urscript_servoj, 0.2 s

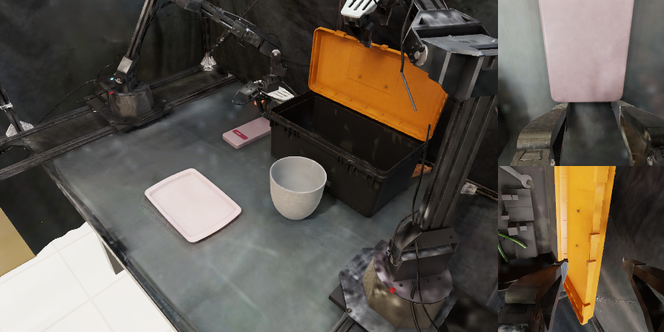R joints -33 5 -26 -23 93 -39, 306 -159 354, 46 0 -89, 89 2 46, 61. L joints 40 30 0 -2 63 134, 287 114 13, -7 2 -100, 8 100 1, 49. Camera -435 -523 610, 54 55 -63, 72 -70 0
servoj([-0.5746, 0.0881, -0.4483, -0.4031, 1.6230, -0.6780]) # right
rq_move(3) # right
servoj([0.7055, 0.5201, -0.0011, -0.0336, 1.0968, 2.3455]) # left
rq_move(54) # left

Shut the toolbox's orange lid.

rq_move(0) # right
servoj([0.6380, 0.4571, 0.0960, -0.0349, 1.0559, 2.3508]) # left
rq_move(51) # left
